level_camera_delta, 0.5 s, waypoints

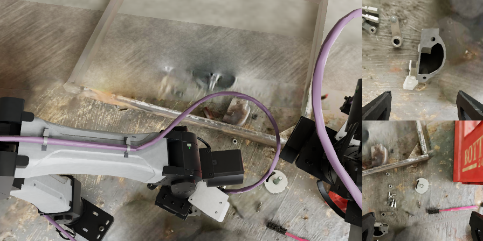R 231 477 159, 22 88 42, 86 2 -50, 90. L 5 687 145, 2 100 1, -46 2 -89, 61. Camera 796, 0 91 42, 100 0 0

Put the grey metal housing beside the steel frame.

R500500500 L512528482498512503499
